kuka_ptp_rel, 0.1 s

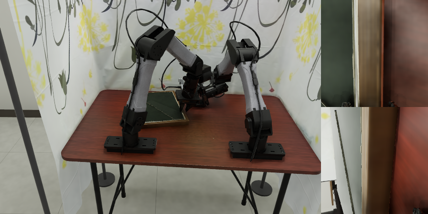R joints 13 135 84 -39 -72 0, 357 11 36, -22 92 -32, 7 -32 -95, 61. L joints -45 108 68 -48 -16 -58, 267 35 34, 21 17 -96, 23 -97 -12, 25. Camera -881 63 679, 87 6 -48, 7 -100 0

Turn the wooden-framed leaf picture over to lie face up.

R: PTP_REL {A1 0.02, A2 0.01, A3 0.03, A4 0.05, A5 0.02, A6 0.06}
R: GRIP(60.8)
L: PTP_REL {A1 -0.01, A2 -0.03, A3 -0.07, A4 0.12, A5 0.00, A6 -0.01}
L: GRIP(21.5)
